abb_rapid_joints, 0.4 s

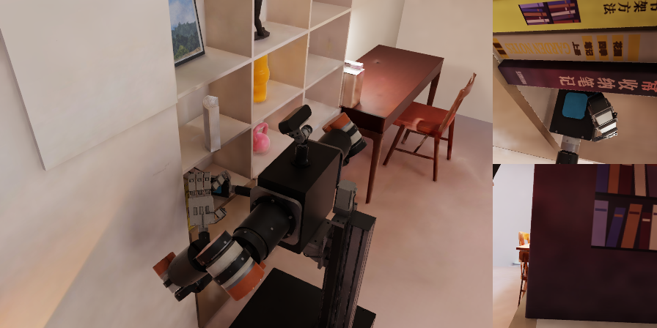R joints 135 -89 -5 33 -78 -48 58, 606 -94 108, -19 98 0, -84 -16 52, 141, tips -102 -33 150, -164 -201 127, -134 -218 125, -105 -236 123. L joints -126 -91 5 68 116 -68 27, 467 2 178, 38 -64 -67, 80 -14 59, 145, tips -104 35 147, -156 204 127, -128 223 125, -100 244 121. Torso joints 468. Base. Head 0 35. Camera -440 1184 1396, 43 -70 -56, -85 -53 0
T_ROB_R: MoveAbsJ [134.8,-89.2,-4.7,32.6,-78.3,-47.8,57.9], vmax, fine, tool0;
T_ROB_R: g_MoveTo 141.3;
T_ROB_R: Set_thumb [-102.3,-33.5,149.5];
T_ROB_R: Set_index [-163.9,-200.5,127.0];
T_ROB_R: Set_middle [-134.3,-218.3,125.1];
T_ROB_R: Set_ring [-105.0,-236.5,123.1];
T_ROB_L: MoveAbsJ [-126.5,-90.9,5.4,68.0,116.0,-68.3,26.7], vmax, fine, tool0;
T_ROB_L: g_MoveTo 145.0;
T_ROB_L: Set_thumb [-103.9,35.2,147.2];
T_ROB_L: Set_index [-156.3,203.8,127.5];
T_ROB_L: Set_middle [-127.8,223.1,125.1];
T_ROB_L: Set_ring [-99.8,243.6,120.9];
Set_torso [467.7];
Set_base [0.0,0.0,0.0];
Set_head [0.0,34.8];

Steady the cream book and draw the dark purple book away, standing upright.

T_ROB_R: MoveAbsJ [131.5,-87.8,-2.1,39.5,-77.6,-50.3,50.8], vmax, fine, tool0;
T_ROB_R: g_MoveTo 140.8;
T_ROB_R: Set_thumb [-102.6,-33.2,149.6];
T_ROB_R: Set_middle [-133.9,-217.8,125.4];
T_ROB_R: Set_ring [-104.7,-235.9,123.5];
T_ROB_L: g_MoveTo 144.7;
T_ROB_L: Set_thumb [-104.5,35.5,147.1];
T_ROB_L: Set_middle [-127.8,223.0,125.2];
T_ROB_L: Set_ring [-99.6,243.2,121.2];
Set_head [0.0,34.7];
